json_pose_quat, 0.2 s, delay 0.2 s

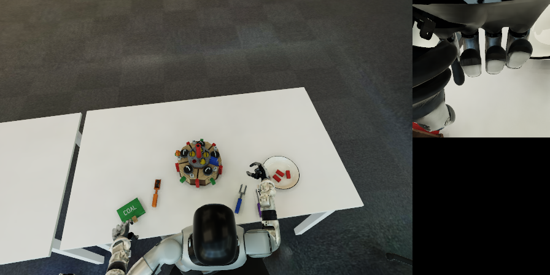R 366 -189 82, 41 74 -53, -84 53 9, 32, tips -13 -74 136, -14 -119 135, 2 -82 86, 16 -84 82, 28 -86 76. L 105 338 57, 19 -41 -89, 87 50 -5, 54, tips 12 64 139, 10 132 135, 17 82 84, 30 83 78, 44 87 71. Camera -136 10 1121, 56 0 -83, -2 -100 -2
{"right": {"position": [0.366, -0.189, 0.082], "rotation": [0.405, -0.403, 0.776, 0.267], "gripper": 0.032, "thumb": [-0.013, -0.074, 0.136], "index": [-0.014, -0.119, 0.135], "middle": [0.002, -0.082, 0.086], "ring": [0.016, -0.084, 0.082], "little": [0.028, -0.086, 0.076]}, "left": {"position": [0.105, 0.338, 0.057], "rotation": [0.188, 0.482, 0.844, -0.137], "gripper": 0.054, "thumb": [0.012, 0.064, 0.139], "index": [0.010, 0.132, 0.135], "middle": [0.017, 0.082, 0.084], "ring": [0.030, 0.083, 0.078], "little": [0.044, 0.087, 0.071]}}

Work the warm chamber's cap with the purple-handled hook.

{"right": {"position": [0.367, -0.190, 0.082], "rotation": [0.404, -0.403, 0.777, 0.266], "gripper": 0.034, "thumb": [-0.013, -0.075, 0.136]}, "left": {"position": [0.115, 0.337, 0.067], "rotation": [0.210, 0.488, 0.838, -0.124], "gripper": 0.057, "thumb": [0.012, 0.065, 0.139], "index": [0.010, 0.131, 0.135]}}
